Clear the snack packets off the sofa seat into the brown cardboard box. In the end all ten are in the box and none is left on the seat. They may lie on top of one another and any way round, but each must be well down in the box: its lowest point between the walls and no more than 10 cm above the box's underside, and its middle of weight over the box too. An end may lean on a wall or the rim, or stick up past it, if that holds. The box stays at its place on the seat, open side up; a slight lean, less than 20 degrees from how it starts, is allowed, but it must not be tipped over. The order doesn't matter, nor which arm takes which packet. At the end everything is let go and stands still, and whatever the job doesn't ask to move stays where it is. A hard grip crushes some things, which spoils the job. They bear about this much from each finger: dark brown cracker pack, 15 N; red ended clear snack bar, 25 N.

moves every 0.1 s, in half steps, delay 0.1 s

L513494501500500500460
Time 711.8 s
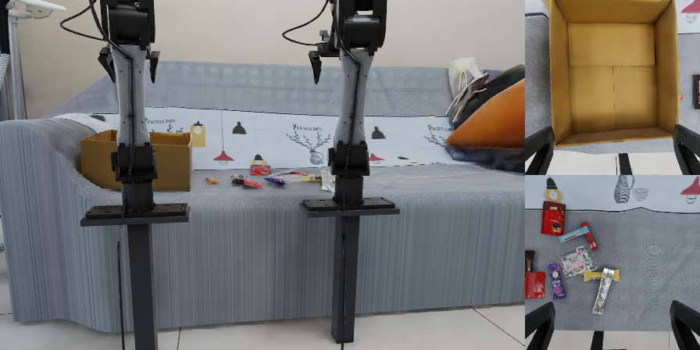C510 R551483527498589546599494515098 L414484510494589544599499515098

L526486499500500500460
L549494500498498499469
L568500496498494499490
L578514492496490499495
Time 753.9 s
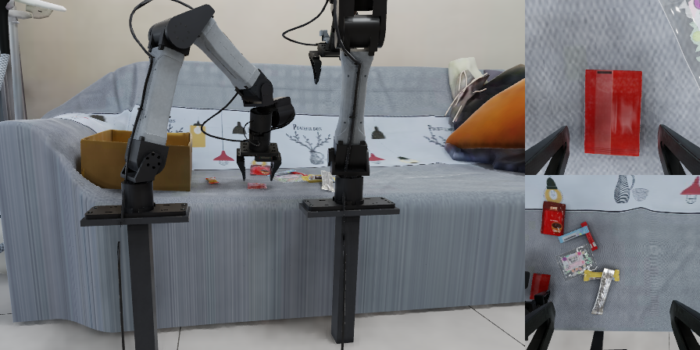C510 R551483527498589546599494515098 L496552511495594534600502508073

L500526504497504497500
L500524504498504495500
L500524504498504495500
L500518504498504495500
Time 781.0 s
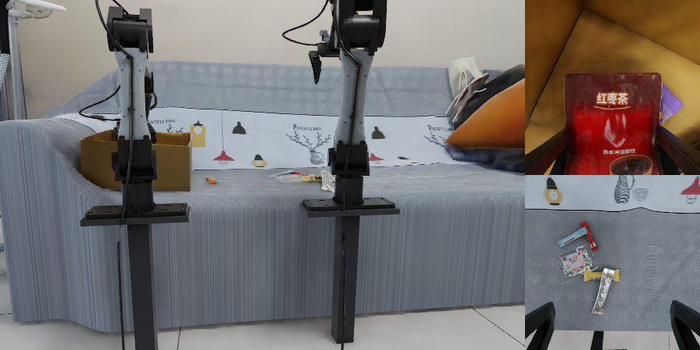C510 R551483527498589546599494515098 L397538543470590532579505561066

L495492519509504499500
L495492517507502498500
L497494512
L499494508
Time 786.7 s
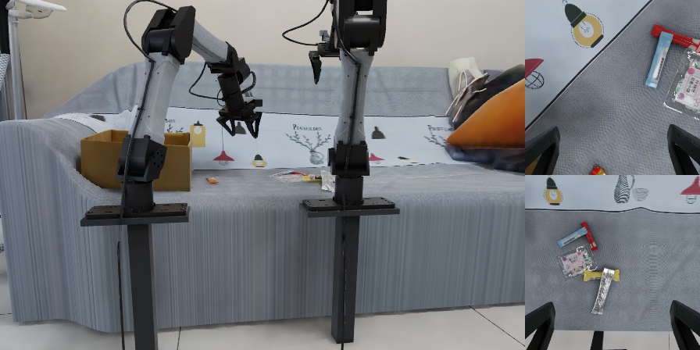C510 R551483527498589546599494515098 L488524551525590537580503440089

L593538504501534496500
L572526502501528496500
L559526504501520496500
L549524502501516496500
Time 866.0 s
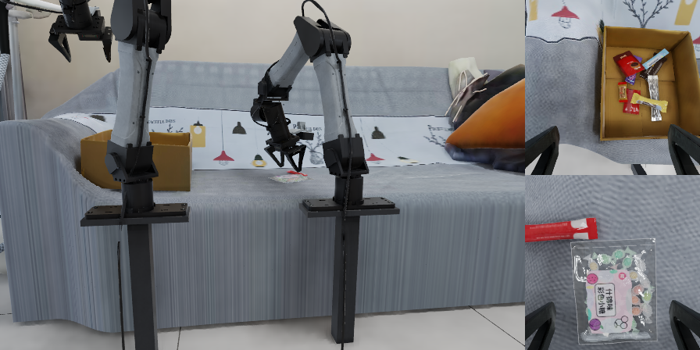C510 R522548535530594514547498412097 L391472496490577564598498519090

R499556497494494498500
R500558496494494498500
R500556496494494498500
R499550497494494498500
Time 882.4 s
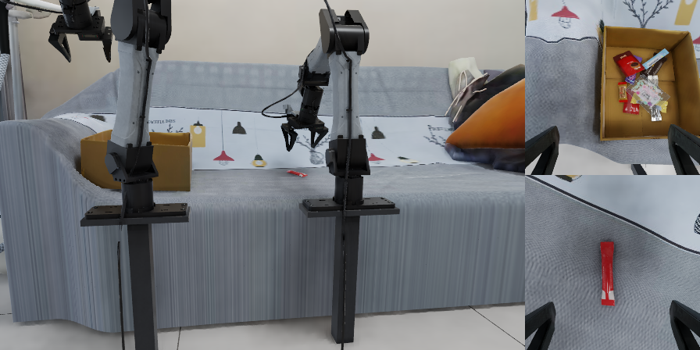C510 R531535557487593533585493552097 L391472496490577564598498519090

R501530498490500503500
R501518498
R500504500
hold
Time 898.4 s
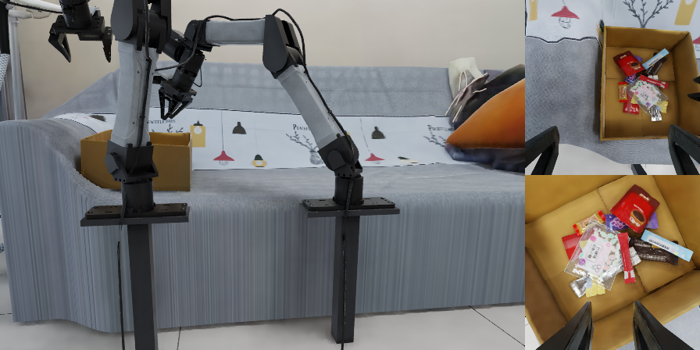C510 R430509522455587521529492595036 L391472496490577564598498519090

R497506501
R497506501
R497506501
R499504502
R499506502
R497506501
R497504501
R497504501
R499504502
R499504502
done
